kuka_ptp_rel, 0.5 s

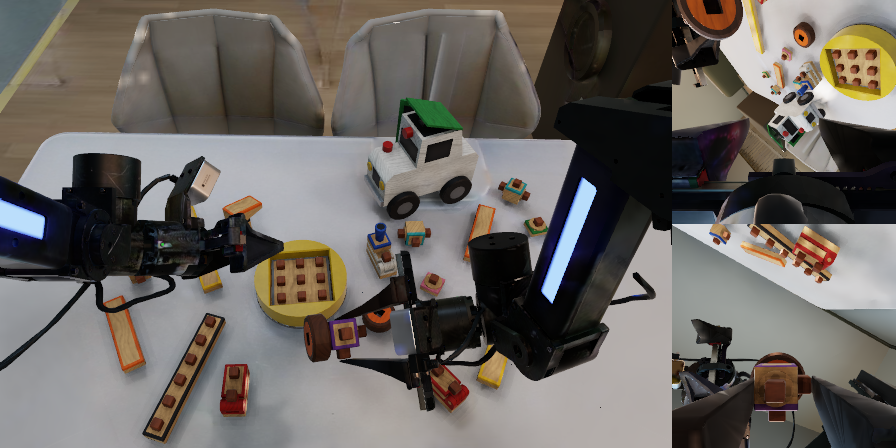R joints 13 127 31 60 -67 -65, 269 -16 184, 8 97 -22, -89 -3 -46, 42. L joints -9 110 49 8 48 -5, 376 80 222, 31 -79 -53, 44 61 -66, 71. Camera 5 27 702, 64 -7 -76, -11 -99 0

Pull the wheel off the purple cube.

R: PTP_REL {A1 -0.08, A2 -0.11, A3 -0.02, A4 -0.25, A5 -0.12, A6 -0.15}
R: GRIP(0.0)
L: PTP_REL {A1 1.58, A2 -0.13, A3 -5.78, A4 6.75, A5 5.41, A6 19.96}
L: GRIP(71.8)
